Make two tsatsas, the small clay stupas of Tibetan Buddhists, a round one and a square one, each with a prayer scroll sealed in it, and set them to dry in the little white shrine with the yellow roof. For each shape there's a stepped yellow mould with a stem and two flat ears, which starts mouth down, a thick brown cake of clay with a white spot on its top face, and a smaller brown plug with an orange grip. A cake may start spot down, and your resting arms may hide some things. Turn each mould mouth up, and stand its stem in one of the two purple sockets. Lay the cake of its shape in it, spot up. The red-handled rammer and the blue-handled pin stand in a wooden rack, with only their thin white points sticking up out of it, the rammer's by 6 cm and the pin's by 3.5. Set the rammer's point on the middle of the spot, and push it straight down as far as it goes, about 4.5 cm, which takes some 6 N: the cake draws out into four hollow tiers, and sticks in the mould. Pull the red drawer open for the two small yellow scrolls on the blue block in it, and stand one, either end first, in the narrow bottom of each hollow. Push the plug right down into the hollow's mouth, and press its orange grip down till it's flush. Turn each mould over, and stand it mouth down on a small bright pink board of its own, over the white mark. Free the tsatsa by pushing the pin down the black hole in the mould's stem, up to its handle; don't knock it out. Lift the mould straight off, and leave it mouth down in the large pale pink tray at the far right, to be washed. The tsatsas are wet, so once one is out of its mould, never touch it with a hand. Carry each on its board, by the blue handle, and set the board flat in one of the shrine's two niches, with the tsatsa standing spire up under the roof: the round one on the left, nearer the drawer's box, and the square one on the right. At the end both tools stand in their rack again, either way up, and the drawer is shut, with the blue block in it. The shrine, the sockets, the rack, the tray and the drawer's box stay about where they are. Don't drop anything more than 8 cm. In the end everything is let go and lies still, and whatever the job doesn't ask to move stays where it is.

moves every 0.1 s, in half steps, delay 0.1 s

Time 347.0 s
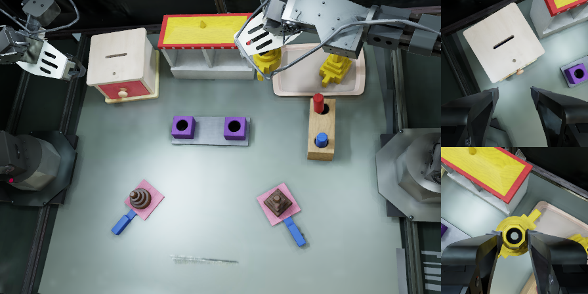C567 R499663369479586547407497463024 L392660360521590537413500549040

R591620565499540496490
R573636549500534494490
R548630526499520493490
R530612510499508493490
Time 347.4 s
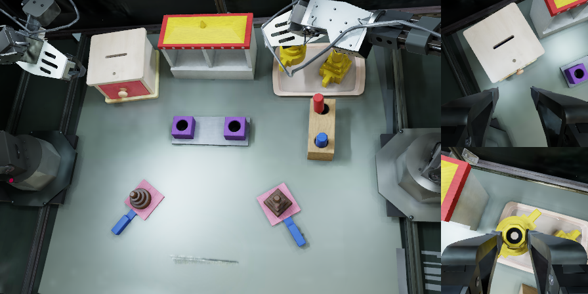C567 R510681379488585551402496483024 L392660360521590537413500549040

R520574503496502493490
R517546500496500493490
R518528502497502494490
R518526499497502494490
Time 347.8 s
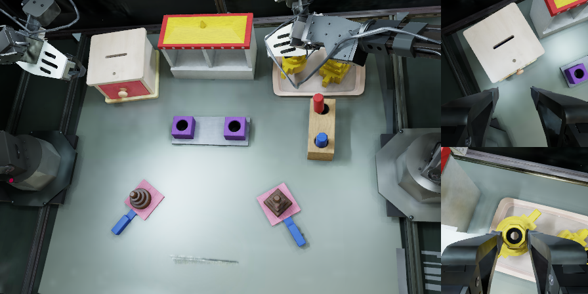C567 R510688379488585551402496483024 L392660360521590537413500549040

R520524500496502493490
R521524499496504493490
R516518499497502494490
R510512499
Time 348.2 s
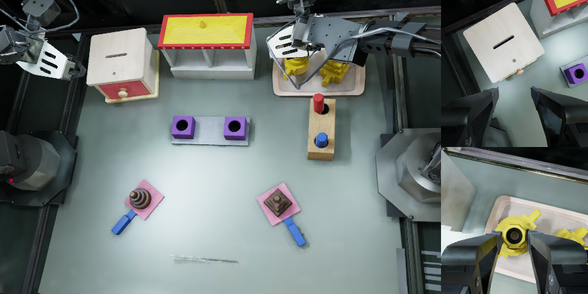C567 R512690379490586550401498483024 L392660360521590537413500549040

R504506499
hold
hold
hold
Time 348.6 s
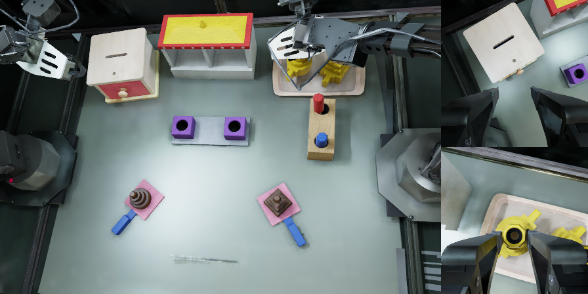C567 R512691379491586550401499484024 L392660360521590537413500549040

R501502499497500500490
R501502499493502498490
R500510500
R497514503
R493506504
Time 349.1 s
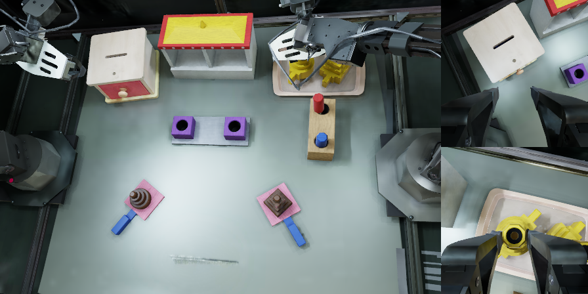C567 R513693378493588547401500485024 L392660360521590537413500549040

R494508503
R497512503
R497512503
R500514500
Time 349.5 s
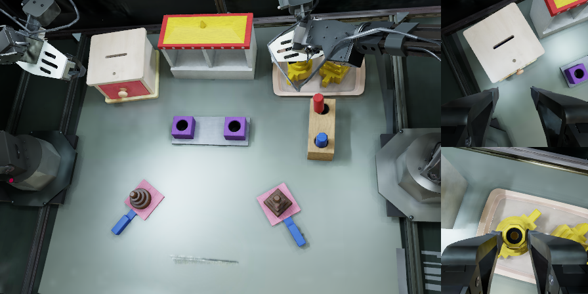C567 R512695379492588547401499484024 L392660360521590537413500549040

R500512500
R500512500
R500512500
R500506500
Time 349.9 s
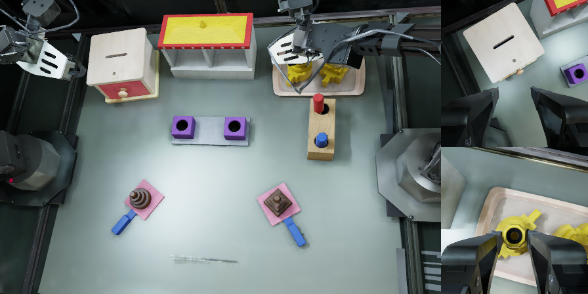C567 R512697379492588547401499484024 L392660360521590537413500549040

hold
hold
hold
hold
R500500500500500500521
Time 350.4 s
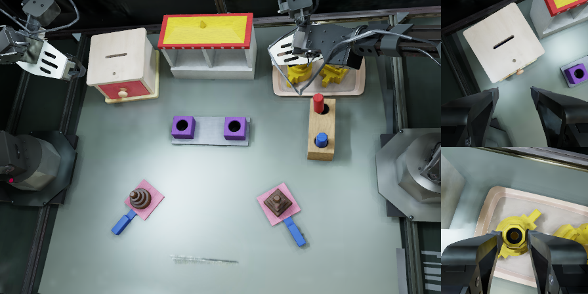C567 R512698379492588547401499484024 L392660360521590537413500549040

R500500500500500500521
R500500500500500500515
hold
hold
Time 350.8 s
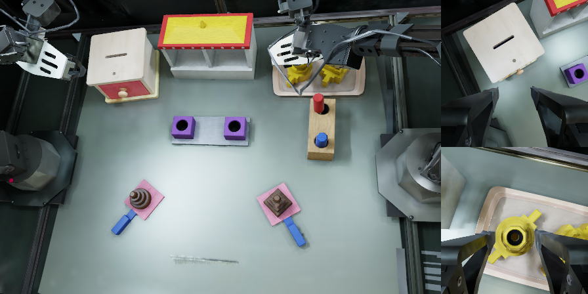C567 R512698379492588547401499484044 L392660360521590537413500549040

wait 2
R496486504503500503500 L505500465499502499500
R489472508504500504500 L513500429497504500500
R491462508504500504500 L518510386497510503500
R490454507504498504500 L516524365496512504500
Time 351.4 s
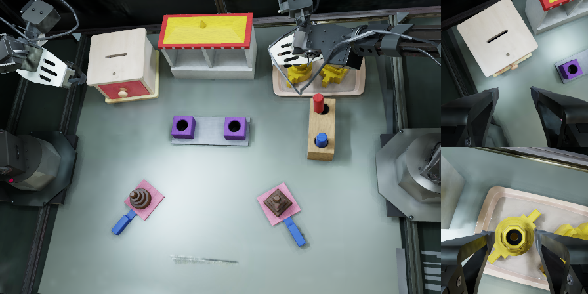C567 R513696379492588547401499485044 L394659350523591536413502550040

R493450504 L514540353496514507500
R496450501501498501500 L511548356497514508500
R496456501 L512558360498514510500
R496466501500500500500 L511564362498512507500
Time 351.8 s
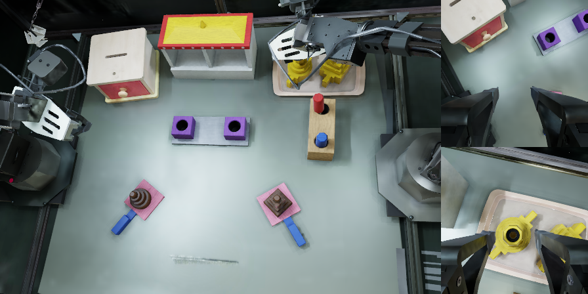C567 R513691378493588547401500485044 L398665324524592531417503556040

R497440494500496503500 L511574367498512507500
R500414486500492503500 L511578370500512506500
R512386461501486504500 L511590379500512506496
R522376437499480504500 L508598384498510507500
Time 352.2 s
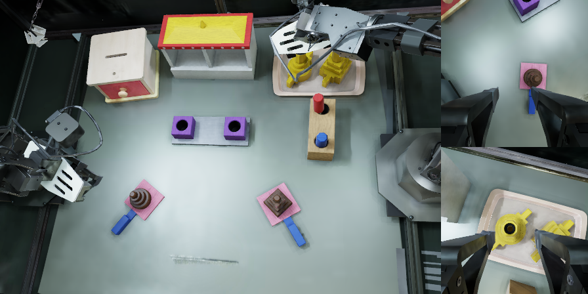C567 R516681375493589545402501481044 L401679300524593528421502561039

R534388409499474504500 L509610408499508504500
R537406389496468504500 L504620427497508503500
R537440392496468501500 L501610463500506503500
R537468403493470498500 L494594491
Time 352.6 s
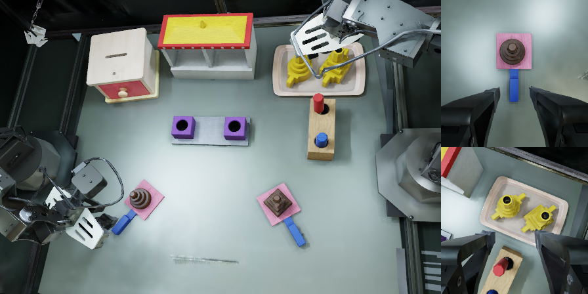C567 R523664359484589542406499466044 L403698284524594524424502565037

R521488441496480499500 L494554506
R506496472497490500500 L493526510
R497502489499494499500 L491508511
R494502494499494499500 L490506513
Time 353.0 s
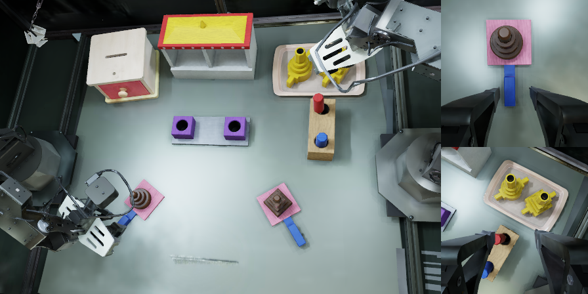C567 R527662352481590539408499460044 L403704284524594525425502566037

R493502496499494499500 L491504511
R493502496 L491504511
R494502497 L494502508
L497500503
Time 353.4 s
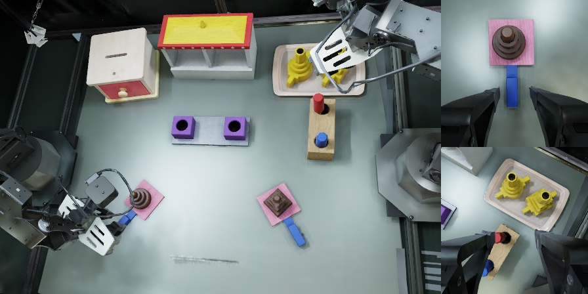C567 R526662351481590539409499458044 L402705285523594525424501566037

hold
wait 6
L500506500
L499514501
L501524501
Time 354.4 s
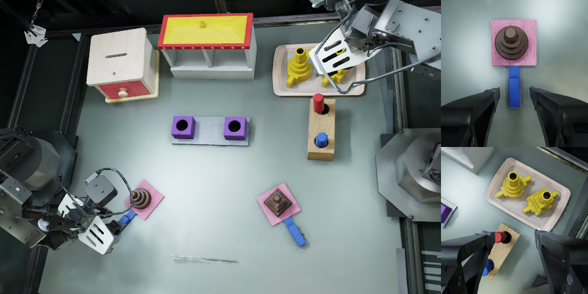C567 R526662351481590538409499458044 L402705285523594526424501565037

L501530501
L500526500
L500524500
L500522500
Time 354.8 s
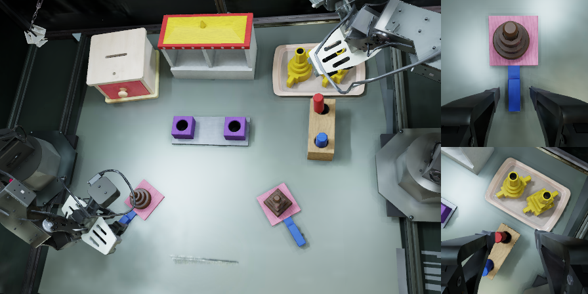C567 R526662351481590538409499458044 L402709285523594525424501565037

L499522501
L499522501
L500520500
L500520500
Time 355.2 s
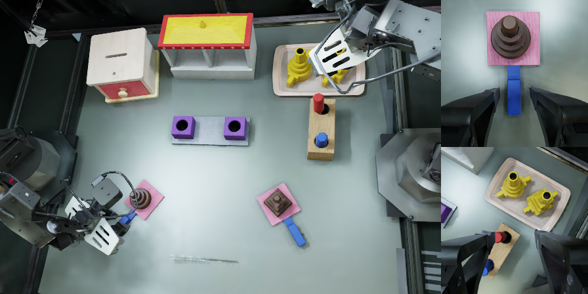C567 R526662351481590538409499458044 L402712285523594525424501565037

L500514500
L500510500
L499508501
L499506501
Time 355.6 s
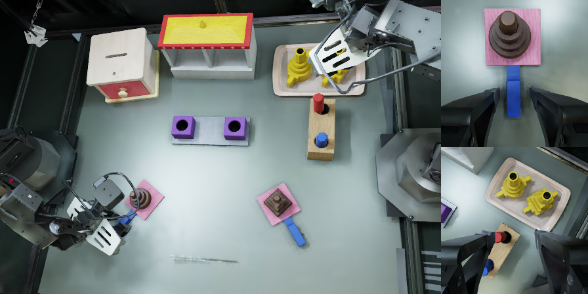C567 R526662351481590538409499458044 L402713285523594525424501565037

L499506501
L499506501
L500504500
hold
L499502501500498500471
L500500500500500500471
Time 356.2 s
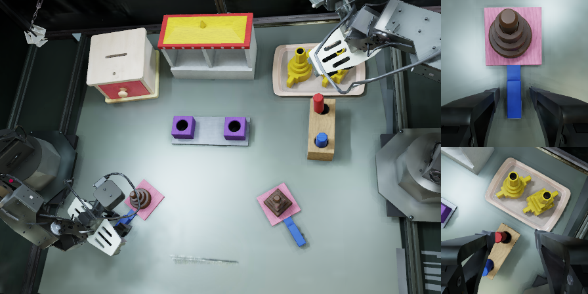C567 R526662351481590538409499458044 L402714285523594526424501565025

L500500500500500500484
L500500500500500500491
L500500500500500500491
L500500500500500500491
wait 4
L504492496499500499490
L510484490496500496490
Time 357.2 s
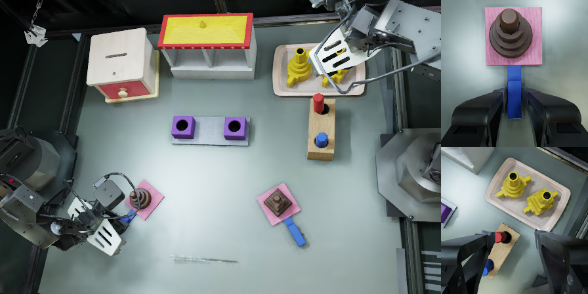C567 R526662351481590538409499458044 L402714285523594526424501565018

L510480487494500497490
L510478487494500497490
L510476490
L512472489496500496490
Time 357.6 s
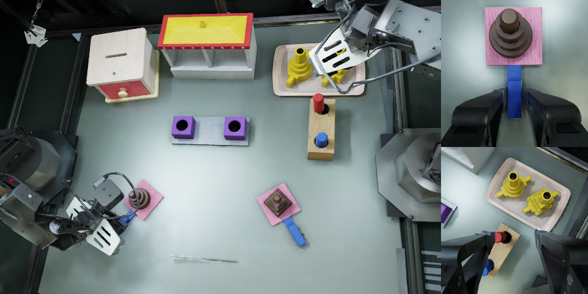C567 R526662351481590538409499458044 L402713285523594525424501565018

L513466490496498496490
L510464490
L510464493
L506466494499500499490
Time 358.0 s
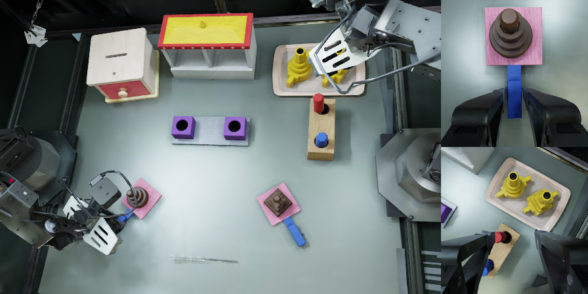C567 R526662351481590538409499458044 L402709286523594525424501565018

L506466497
L506466497499500499490
L515450510497496497490
L529434525497490497490
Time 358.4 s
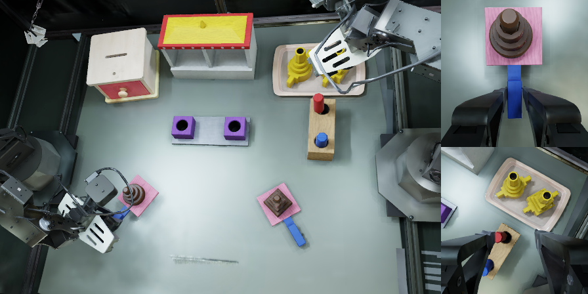C567 R526662351481590538409499458044 L401705287521594527424499565018

L543426550496484496490
L551426565496482496490
L557436576497478494490
L559444579497478494490
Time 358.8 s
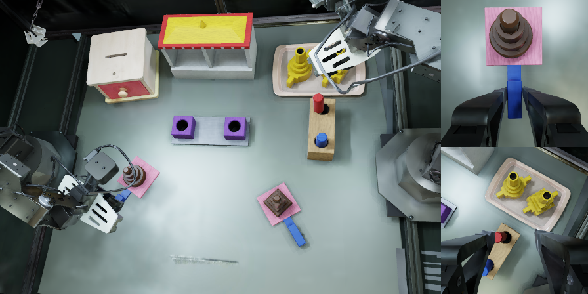C567 R526662351481590538409499458044 L407695298518594529418499557018

L559452582497478494490
L562456585497478494490
L562460587497478494490
L564468589499480496490
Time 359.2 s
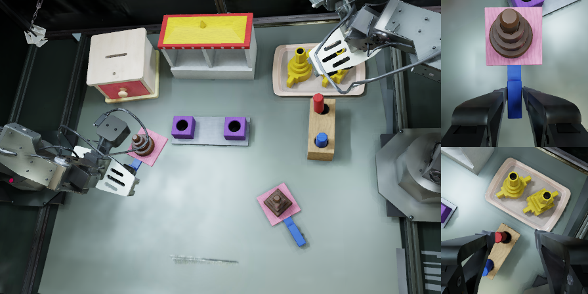C567 R526662351481590538409499458044 L416689313515594530411499546018

L565476590499480496490
L566480592500478494490
L565484593500478494490
L565488593500478494490
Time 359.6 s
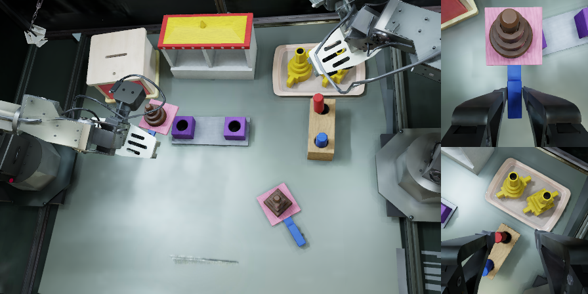C567 R526662351481590538409499458044 L425688329510594532406499534018

L565494593500478494490
L565500593500478494490
L564516589500476494490
L561528583502476493490
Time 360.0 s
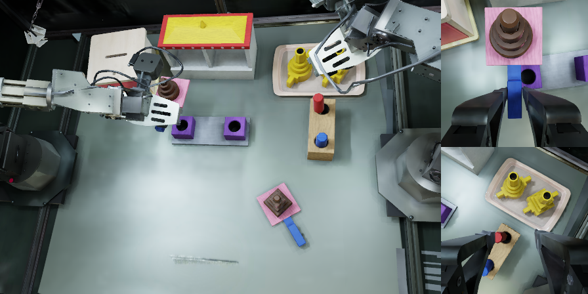C567 R526662351481590538409499458044 L434691345505594533402498521018

L544542555502484493490
L531550529502492493490
L521528510502498493490
L510508504
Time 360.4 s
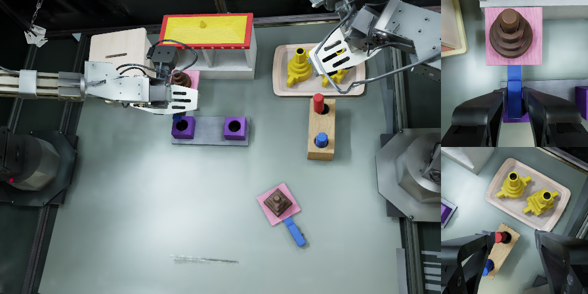C567 R526662351481590538409499458044 L439700351504594534401499514018

L506496503
L506492503
L504492504
L504492504
L506492503
L504492504
L503492503
L504492501
L504494501
L504494501
L503494500
L503494500
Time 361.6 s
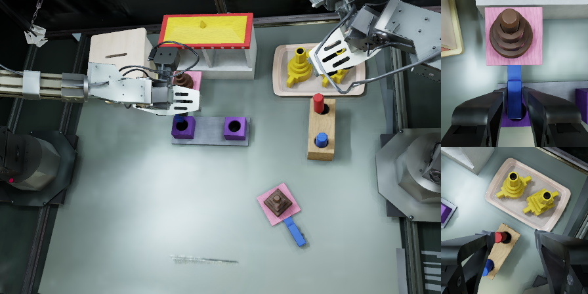C567 R526662351481590538409499458044 L439700351505594534401500513018

L503496500
hold
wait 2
L507500513
L509500527
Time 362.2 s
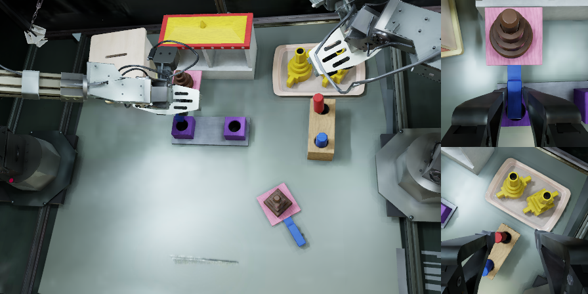C567 R526662351481590538409499458044 L440700352506594534401501513018

L511502543
L508508551500498503490
L505514554
L506514552
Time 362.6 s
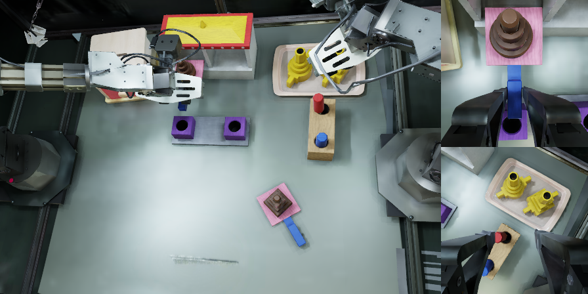C567 R526662351481590538409499458044 L442698360506593535401502512018

L505512551
L503512544
L502512534
L501514527
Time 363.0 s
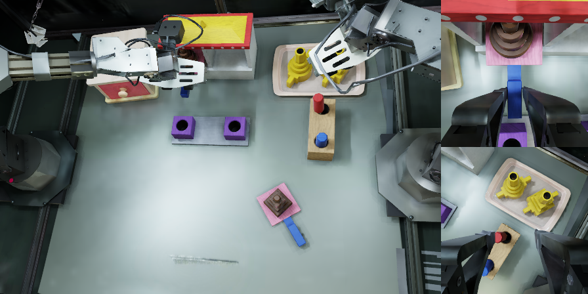C567 R526662351481590538409499458044 L442698368506593535401502512018

L502516523
L501516518
L501516516
L501514513
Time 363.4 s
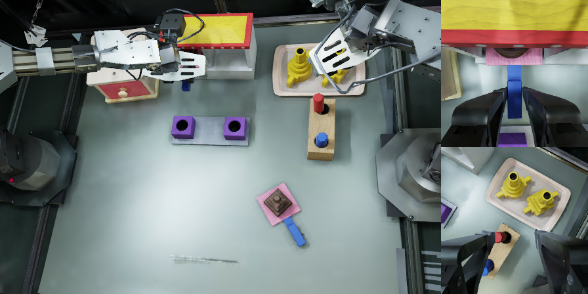C567 R526662351481590538409499458044 L443699372506593535401502512018

L503518509
L500524506
L500524503
L499520501
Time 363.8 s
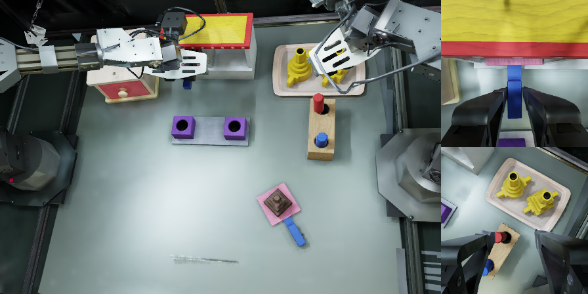C567 R526662351481590538409499458044 L444700373506593535401502512018

L496516501
L497514500
L497514500
L496514499
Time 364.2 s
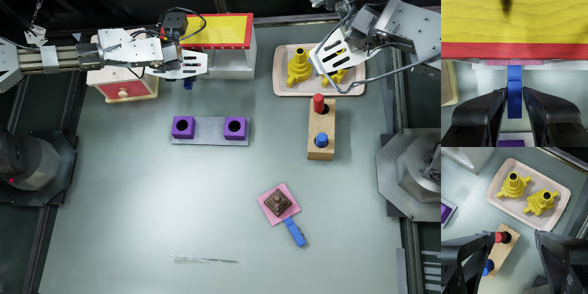C567 R526662351481590538409499458044 L444701374506594535401502512018

L497510500
L499506499
L499504499
L499504499
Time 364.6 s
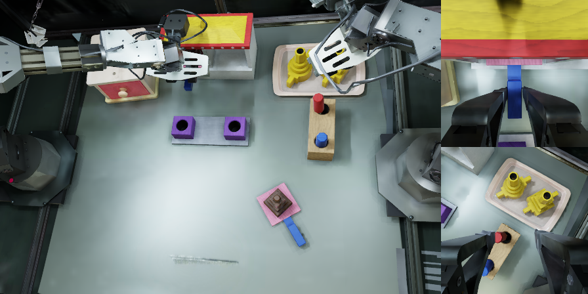C567 R526662351481590538409499458044 L443702374505594535401501513018

hold
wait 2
L499500501501500501517
L499500499501500501517
L500500500500500500513
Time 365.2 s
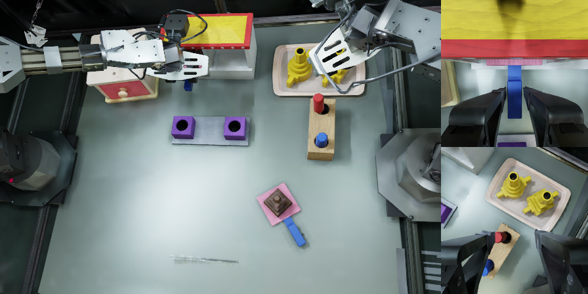C567 R526662351481590538409499458044 L443702374505594535401500513032

hold
hold
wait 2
R491498467 L500474489
R479496435499500499500 L498448480
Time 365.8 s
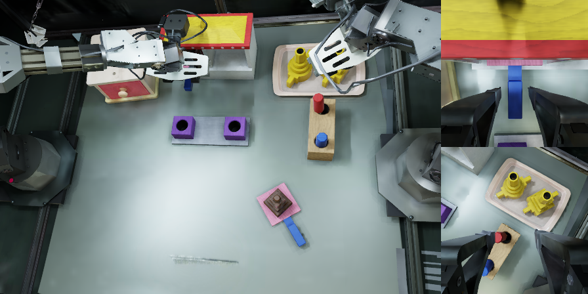C567 R526662350481590539409499459044 L443702373504594534401500512034

R464508390497496497500 L496420473
R460518369497496497500 L496402470503504497500
R460532358496494496496 L472386474503510497500
R464542359496494493500 L448374478504516496500
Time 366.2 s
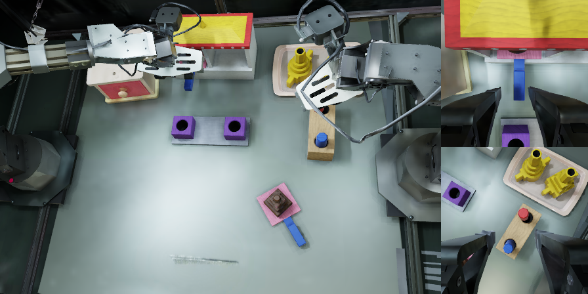C567 R517663328479591535409496458043 L440689370504594535401499514034

R466552366497496491495 L416378479504520496500
R464558368499496493500 L390398475504522499500
R464562371500496494500 L370422475506524500500
R461566371 L359436475506524500500
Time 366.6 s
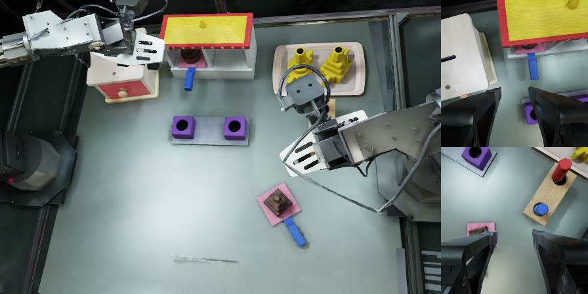C567 R511674304483593533410499457039 L424668366512592537404501528034

R460574378499496499500 L353454475506526500500
R461582382497496497500 L351466475506526500500
R468596406 L372484477506524500500
R474610425496498499500 L394496480503522500500
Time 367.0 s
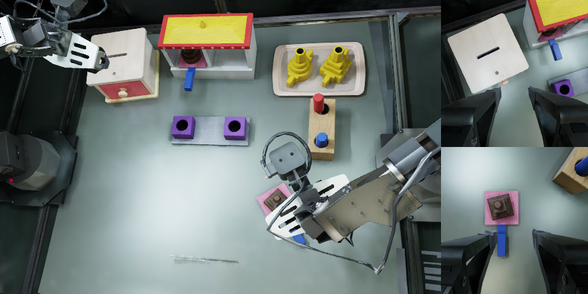C567 R504689283484594532411500455039 L399659362520590538410502544034

R487600457 L438508488501514501500
R495584486 L472514494499504504500
R506552503 L493516496
R508524509 L497516497497502506500
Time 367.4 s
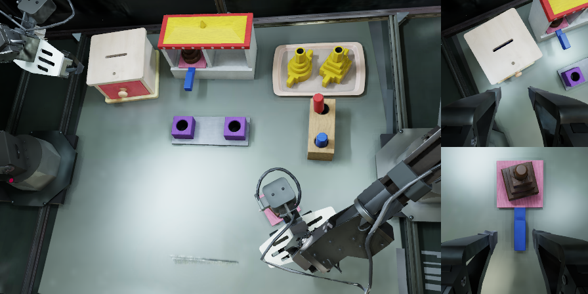C567 R501704277483594529411498454039 L392658361523589538412502548034

R510506510 L499514499
R511504512 L499514499
R510504510 L499512501
R511502509 L500508500
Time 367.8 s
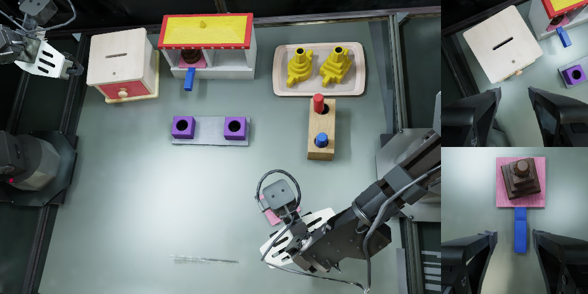C567 R501704277483594529411499454039 L392659360522590538413501549034

R507500507 L500504500
R504500504
hold
hold
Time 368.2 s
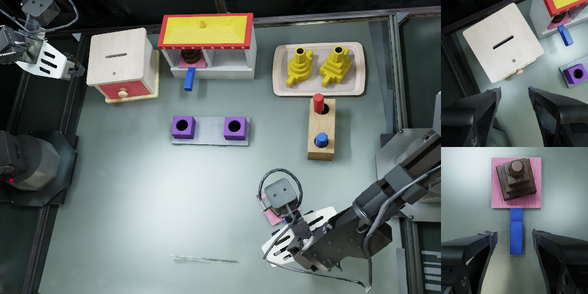C567 R502705278484594530411499454039 L392659360522590537413501549034

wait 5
R501506501
R500514500
R500522500
R499528499
R501528501
R500526500
